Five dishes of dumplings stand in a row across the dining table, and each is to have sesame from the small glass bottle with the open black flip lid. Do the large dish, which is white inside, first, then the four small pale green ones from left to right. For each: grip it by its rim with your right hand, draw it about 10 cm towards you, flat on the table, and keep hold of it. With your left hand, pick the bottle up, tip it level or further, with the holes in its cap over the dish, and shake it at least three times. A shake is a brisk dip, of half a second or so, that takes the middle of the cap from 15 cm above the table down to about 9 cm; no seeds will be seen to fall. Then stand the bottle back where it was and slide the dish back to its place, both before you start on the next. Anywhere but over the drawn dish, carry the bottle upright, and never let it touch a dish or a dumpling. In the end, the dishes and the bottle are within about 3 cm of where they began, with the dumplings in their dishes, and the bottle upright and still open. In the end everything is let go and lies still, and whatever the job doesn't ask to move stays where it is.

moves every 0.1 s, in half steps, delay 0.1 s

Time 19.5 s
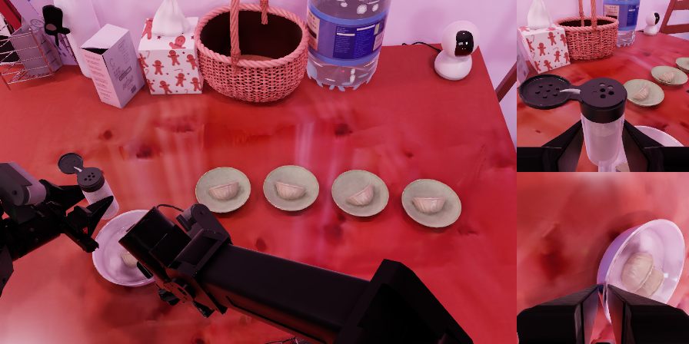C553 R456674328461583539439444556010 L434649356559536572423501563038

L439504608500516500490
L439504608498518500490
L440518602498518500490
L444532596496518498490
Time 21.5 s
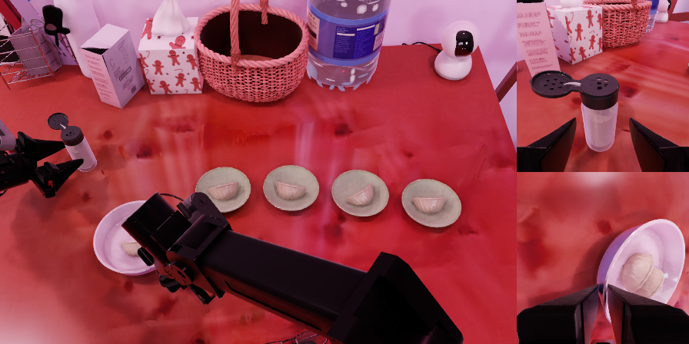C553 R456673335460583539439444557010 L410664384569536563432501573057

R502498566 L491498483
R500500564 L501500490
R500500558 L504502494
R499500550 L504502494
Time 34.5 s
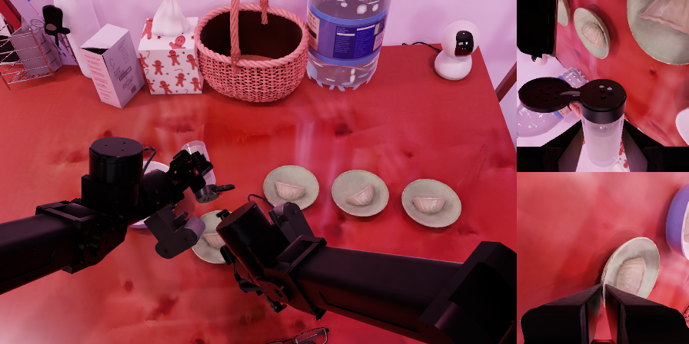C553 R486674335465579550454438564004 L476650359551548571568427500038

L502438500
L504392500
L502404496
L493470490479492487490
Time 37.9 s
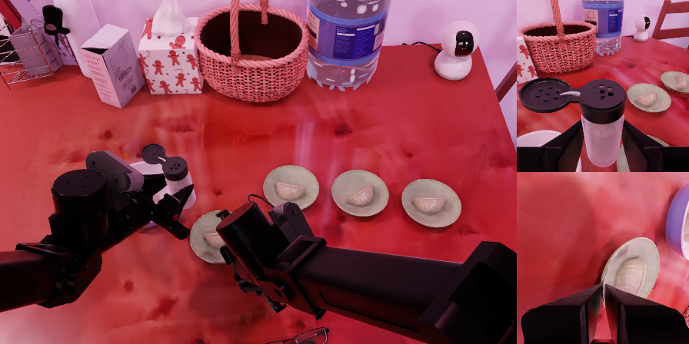C553 R486674335465579550454438564004 L463649359558536573422501562038

L382504570498516502490
L384504568498518500490
L386504565498518500490
L386504565498518500490
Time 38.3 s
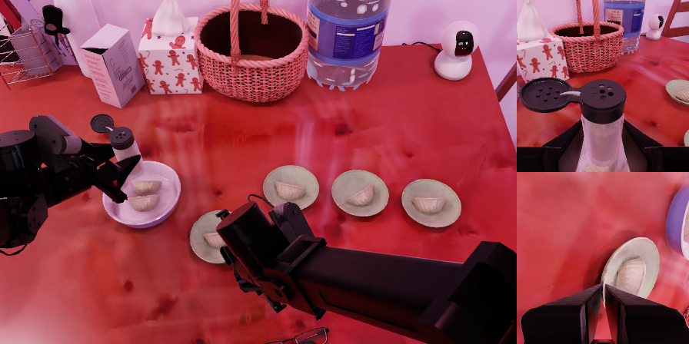C553 R486674335465579550454438564004 L441648373562536570425500566038

L390514563498518500490
L392524561496518498490
L426562537494514498490
L459592517496512496490
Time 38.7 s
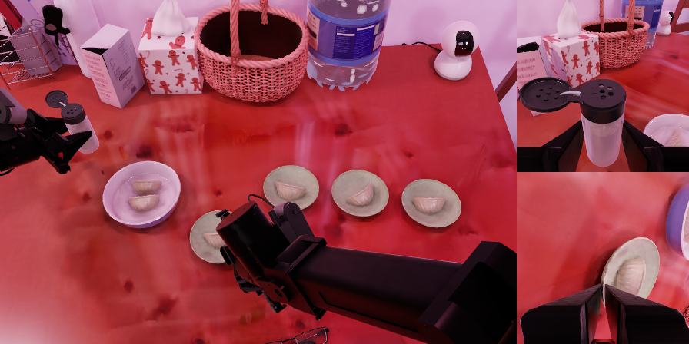C553 R486674335465579550454438564004 L418651387565536567429499570038

L494588500496510496490
L506564496500508496490
L506528496504506498490
L506520496502506498490
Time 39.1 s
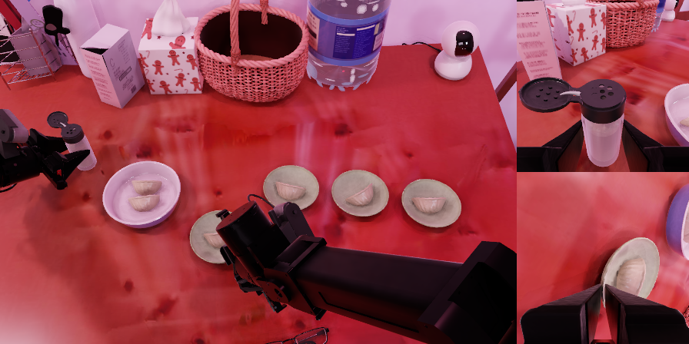C553 R486674335465579550454438564004 L414666389567537564431501572038

L506510494500506496521
L504510494498504496521
L503510492496502496518
L503510492
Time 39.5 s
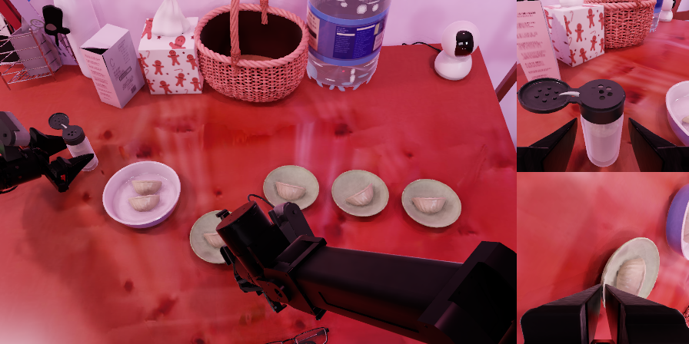C553 R486674335465579550454438564004 L414666389568536564431499573056

R501500510 L497506486
R501498518 L489502479
R503498542 L478494467
R506498562 L468484462
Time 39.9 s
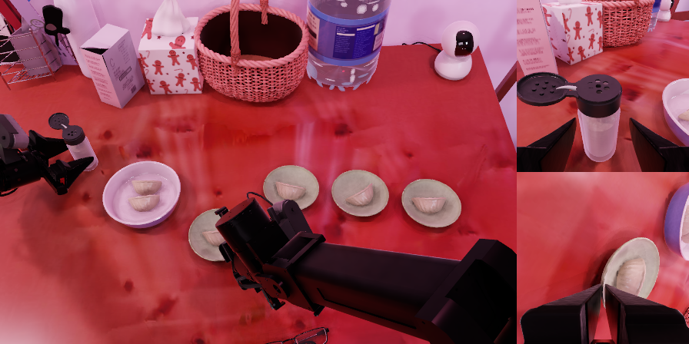C553 R485674337464579549454439565004 L413667387568536563432501573057

R509500578 L472484466
R511500583 L480490471
R511500579 L493498480
R509498574 L501500488
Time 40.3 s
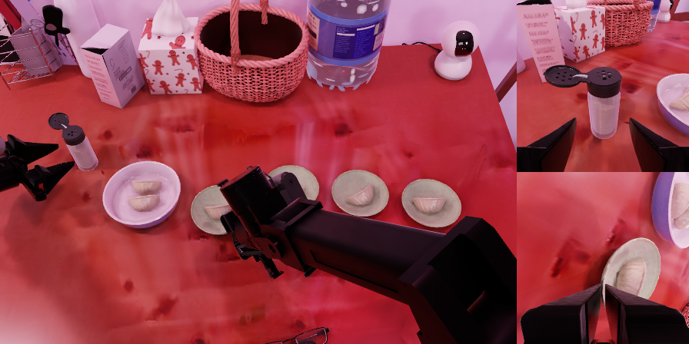C553 R485674350463579549455439565005 L407664383568536564431501572057

R507498554 L506500494
R506500538 L506500494
R505500520 L506500494
R507500512 L504498496
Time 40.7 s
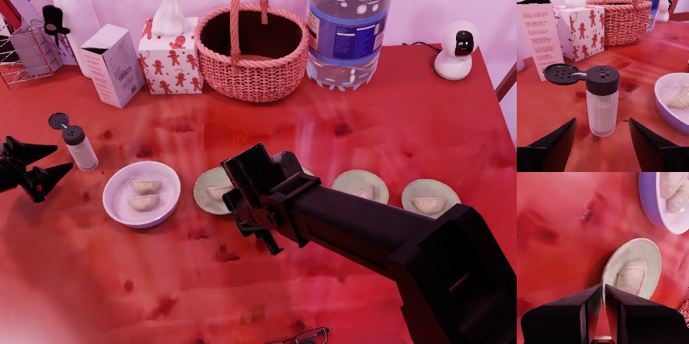C553 R486674358464579549455439565005 L407664382568536563432501573057

R506500508 L504500498
R506500508
R506500508
R506500508
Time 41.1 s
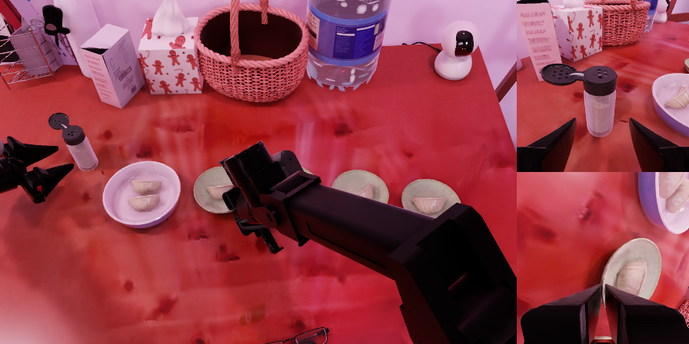C553 R486674359464579549454439565005 L407664382569536563432502573057

R506500508
R506500506
R506500504
R504500504
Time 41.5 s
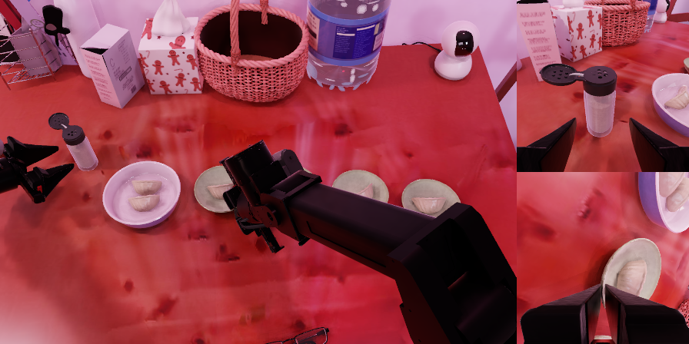C553 R486674359464579549454439565005 L408664381569536563432502573057

R504500502
R504500502
hold
hold
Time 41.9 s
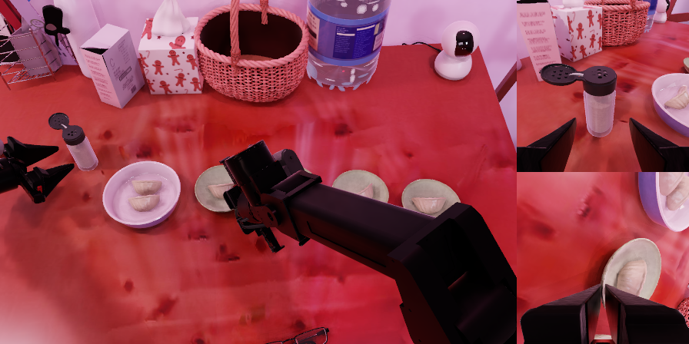C553 R486674360464579550454439564005 L408664381569536563432502573057

R502500500502502500517
R502500500500502500517
R500498498500500500513
R492492501
R492482495
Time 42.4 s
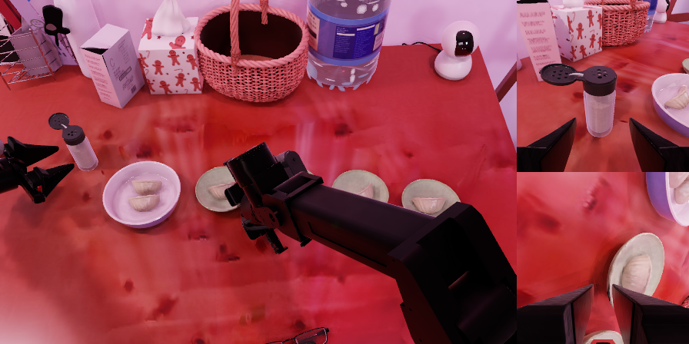C553 R488675359467580550454440565020 L408664381569536563432502573057

R495474490
R503456482
R508444475
R542450473
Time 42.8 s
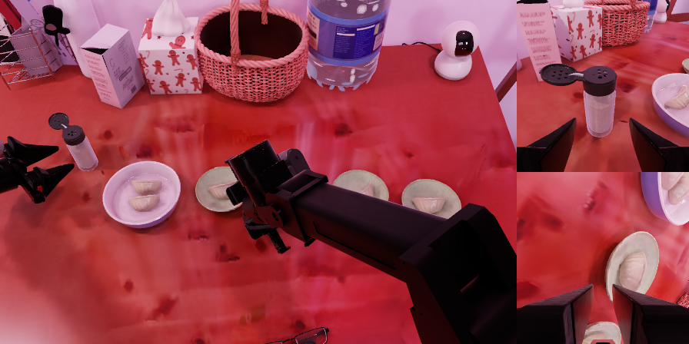C553 R490669357466580550454439565020 L408664382569536563432502573057

R574462473
R606484489
R614494503
R597502510504496504500
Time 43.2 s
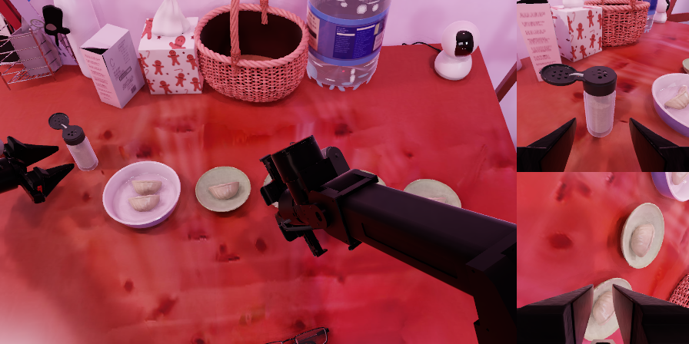C553 R506667353467580549455441567020 L408664382569536563432502573057

R577504513504496504500
R543500511504494504500
R523498509504494504500
R502492506504494504500
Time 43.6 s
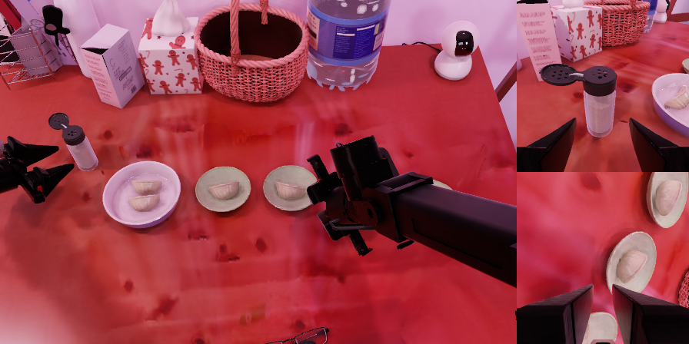C553 R521669355467581549455441567020 L408664382569536563432502573057

R494490504504496504500
R492490503504496504500
R492490503504496504500
R492490503
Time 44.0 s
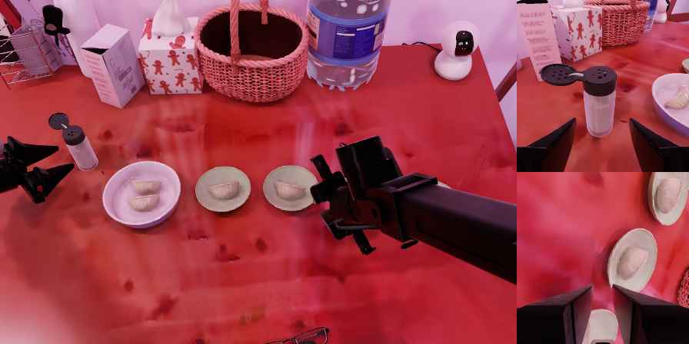C553 R522669356466580550455440566020 L408664382569536563432502573057

R492488503
R494490502
R496492502
hold
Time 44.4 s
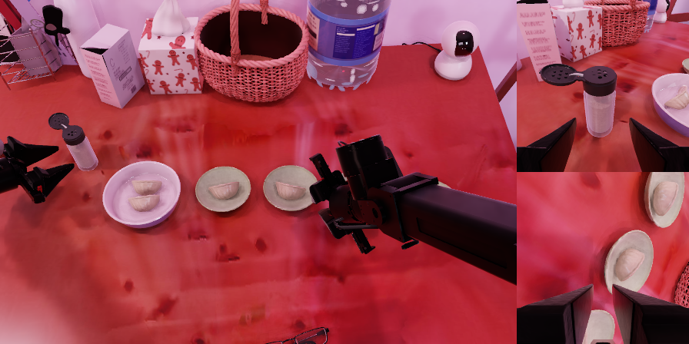C553 R521669356465579550455439565020 L408664382569536563432502573057

hold
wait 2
R496506504
R493512510
R489526517
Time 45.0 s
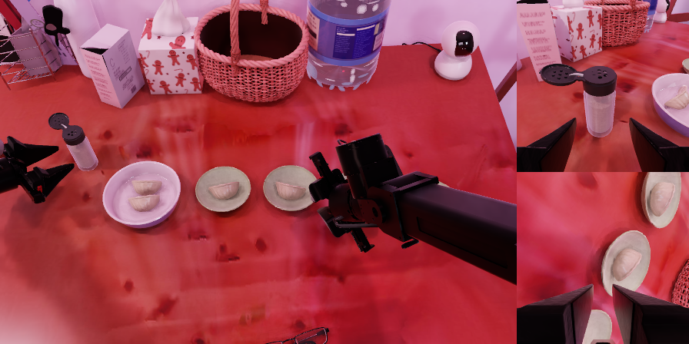C553 R520668357464578551455438564020 L408664382569536563432502573057

R485536519
R487532515
R491524513
R496516506498502500479
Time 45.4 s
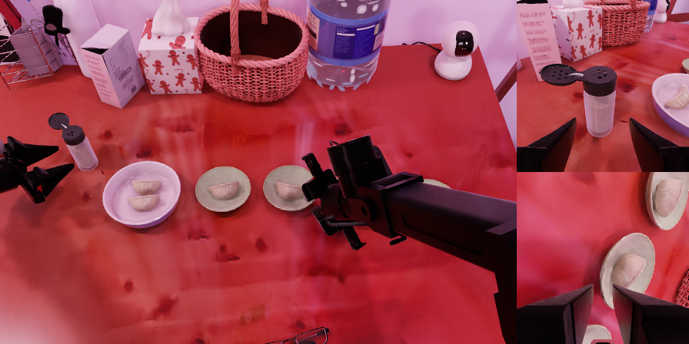C553 R518673360464579550454438564020 L408664382569536563432502573057

R498510502498502500479
R500508500498502498491
R500508500498502498496
R501506490 L507502510
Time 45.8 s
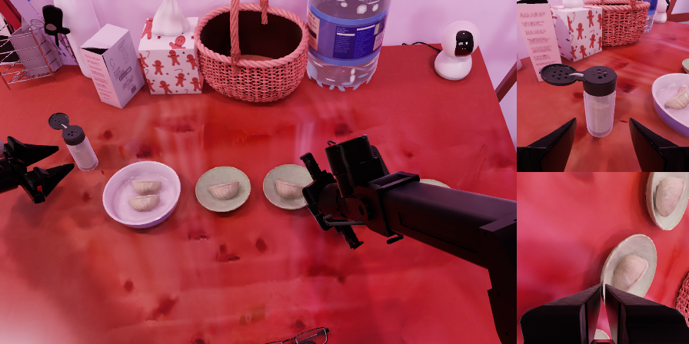C553 R518674361464579550454438564005 L408664382569536563432502573057

R501506480 L513506517
R499506456 L526514530
R498506438 L532524538
R497506424 L528524534
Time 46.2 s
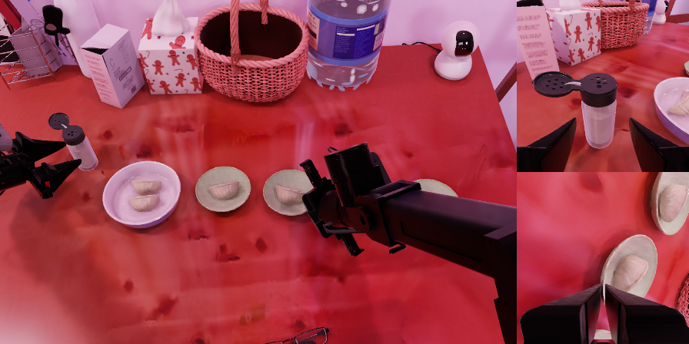C553 R517674354464579550454438564005 L412665386570536562433501574057

R497504418 L518518527
R499504422 L505510516500498502460
R499504428 L497508508500498502460
R501504450 L494508504498498502460
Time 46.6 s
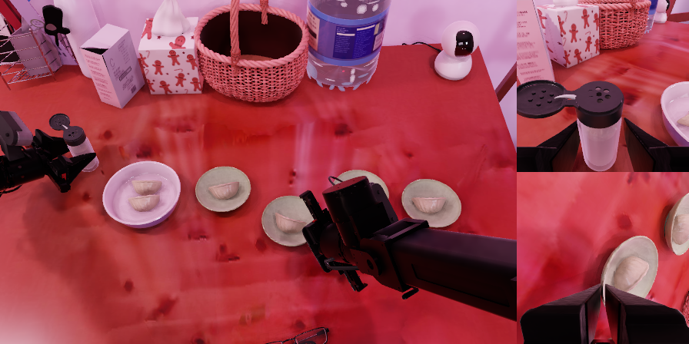C553 R517674341464579550454438564005 L416667389570536562434501575041

R500504466 L494508502498498502463
R501504484 L496508502498498500463
R501502492 L496508502498498500463
R504502496 L496494502
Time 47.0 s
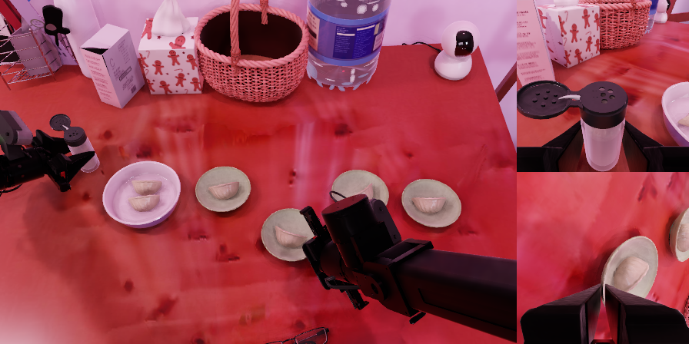C553 R516674335464579550454438564005 L416667389570536562434501575038

R504504496 L496480500
R502504496 L502442498
R502502496 L508404495
R502502496 L553396479506498502490
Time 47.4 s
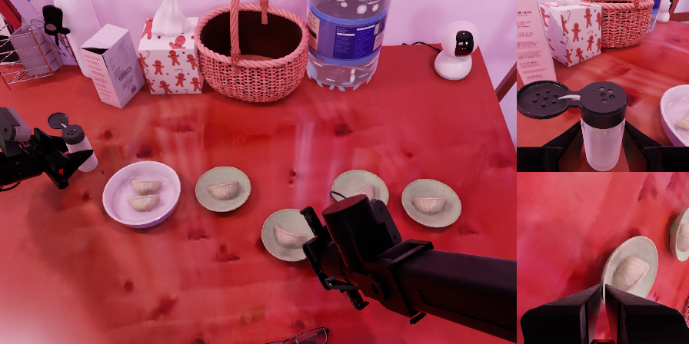C553 R516674335464579550454438564005 L416663389569538562432503574038

R502502498 L594416462504496500490
R502502498 L633456449502496498490
R502502498 L641476447504494498490
L635484447506490500490
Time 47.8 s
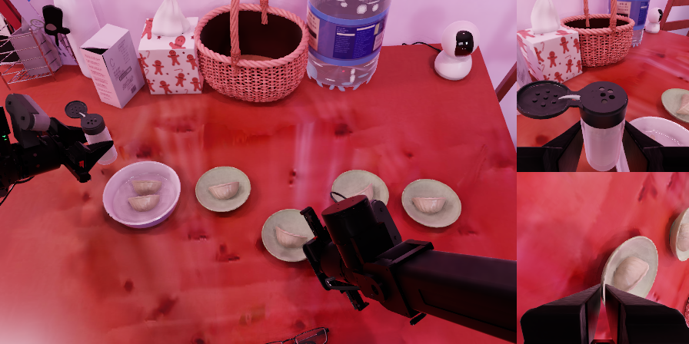C553 R517674335465579550454438564005 L437652378567539563431503572038

L633480447508488499490
L633476449508488499490
L633476449508488497490
L633478449508488497490
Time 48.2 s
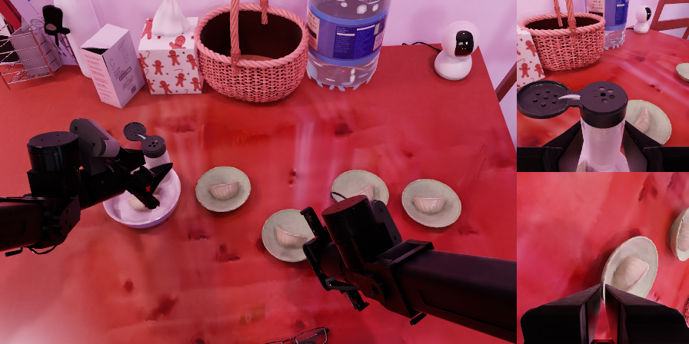C553 R517674335465579550454438564005 L464652366563540566427502568038

L633478449508488497490
L631476450508488495490
L631476450508488495490
L613476457508488495490
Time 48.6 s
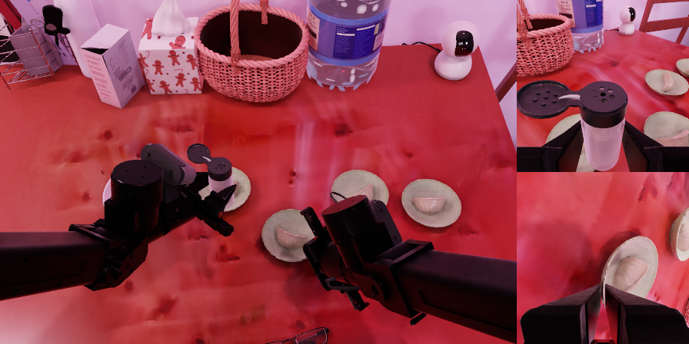C553 R517674335465579550454439564005 L487653356560540569425501566038

L598478466508488495490
L565480480506490494490
L540480491506490494490
L516480503506494494490
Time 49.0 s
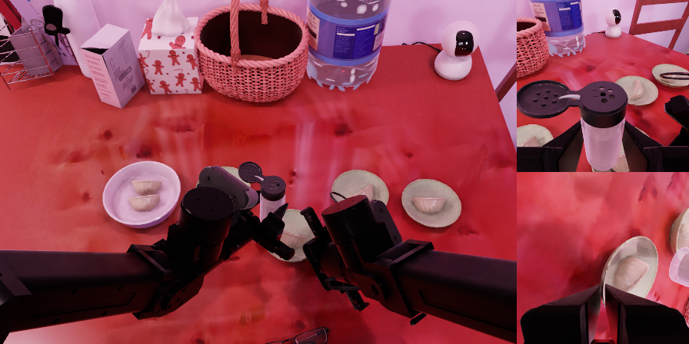C553 R517674335465579550454439564005 L505652348558539571423500563038

L506480506506496496490
L502480506506498496490
L502480506506498496490
L504480506504498496490
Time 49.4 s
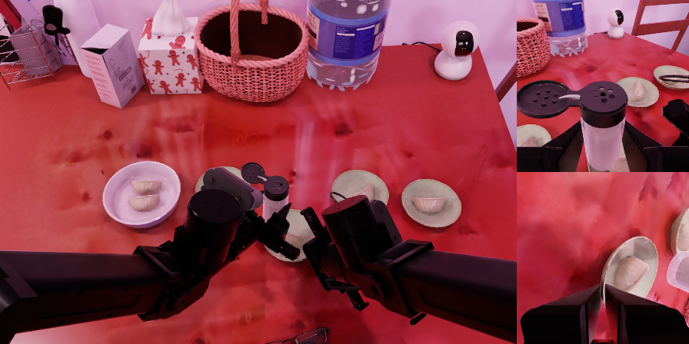C553 R517674335465579550454439564005 L506652348557539572421500562038

L504480506504498496490
L502484504504498496490
L500488502
L500490500
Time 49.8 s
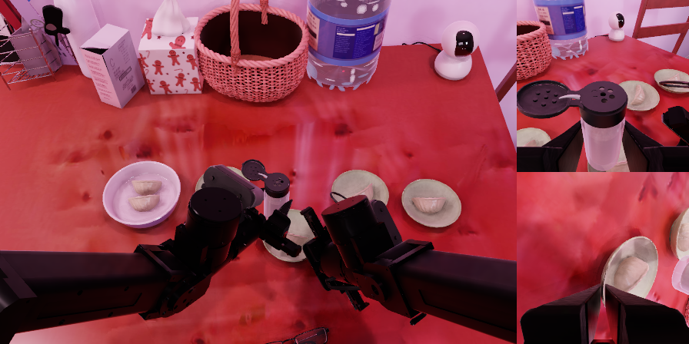C553 R517674335465579550454439564005 L506651349557538573421500561038

L500496500
hold
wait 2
L494498506511508515490
L491496515520514533490
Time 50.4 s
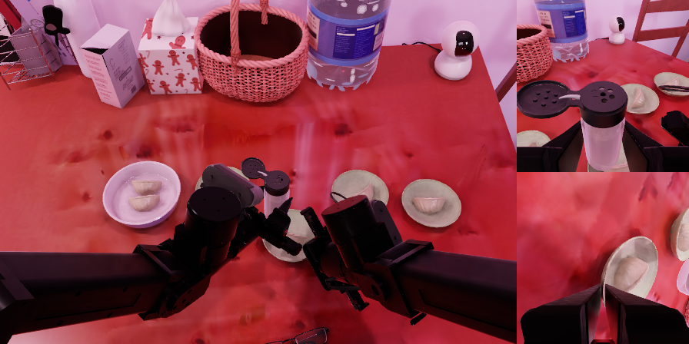C553 R517674335465579550454439564005 L506650349557537574421499561038

L485492519538528560490
L481488523551538579490
L483484523558544588490
L487480521558546590490
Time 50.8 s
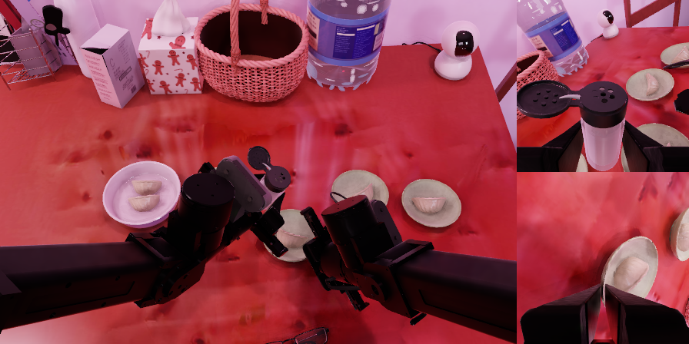C553 R517674335465579550454439564005 L503648353555540574445451567038

L493476518558548590490
L497472516556550593490
L505470514556550593490
L509470511556552591490
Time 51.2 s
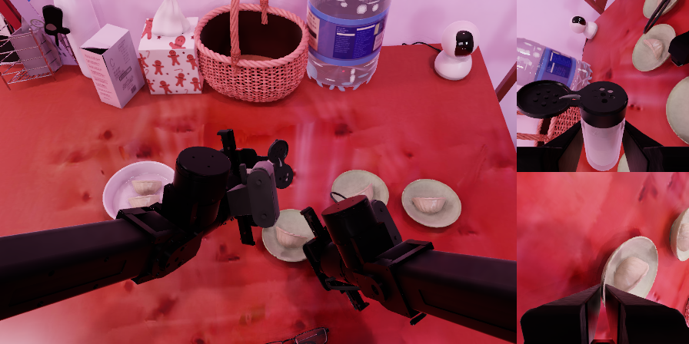C553 R517674335465579550454439564005 L502642357552543573502413550038

L515472509554554591490
L520474505554554589490
L518482501543546573490
L516494497532536560490
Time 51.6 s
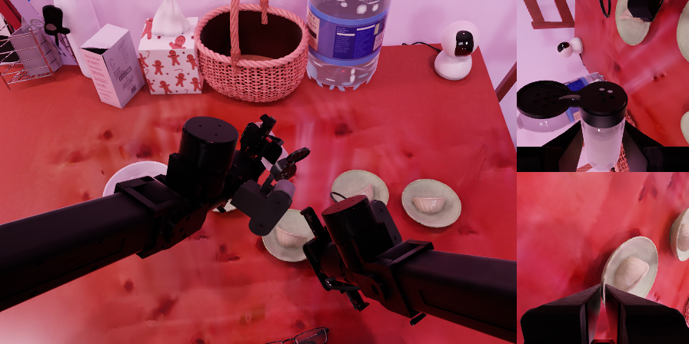C553 R517674335465579550454439564005 L505635359552545573556418511038

L508542497516520535490
L504582498505510518490
L500614498498504506490
L500614500
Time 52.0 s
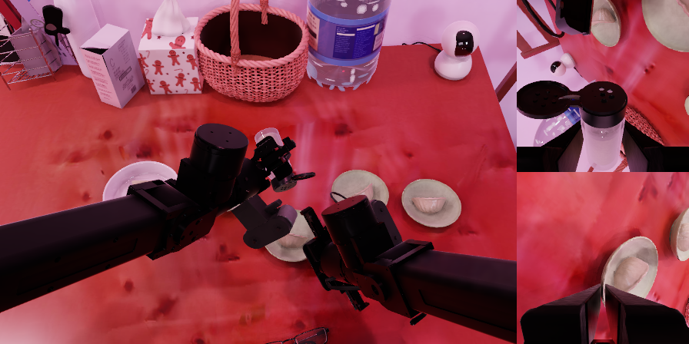C553 R517674335465579550454439564005 L506644359551548571568427500038

L502522502
L504436502
L506380504
L502382500
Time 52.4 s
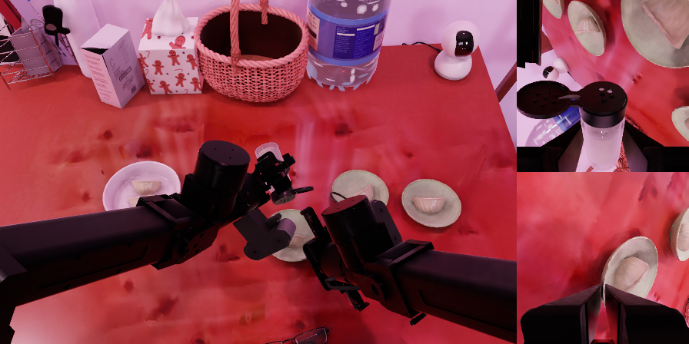C553 R517674335465579550454439564005 L506641360552545573567426498038

L498490494494502504490
L495580492492502506490
L498630494492502506490
L500624498
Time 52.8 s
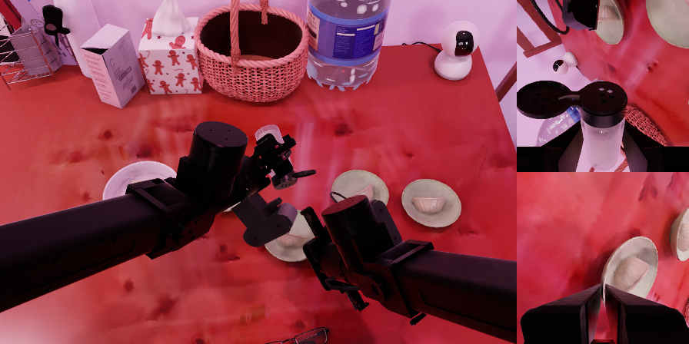C553 R517674335465579550454439564005 L506644359551548572568427500038

L504518504
L504432504
L504382504
L500382500
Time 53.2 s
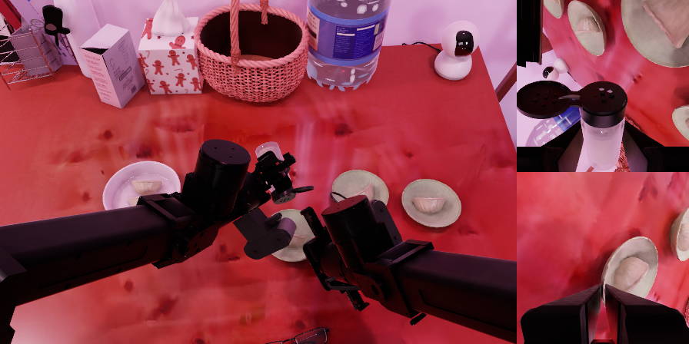C553 R517674335465579550454439564005 L506641360552545572567426498038

L496490494494500504490
L495578492494500504490
L498630494492500505490
L500624498
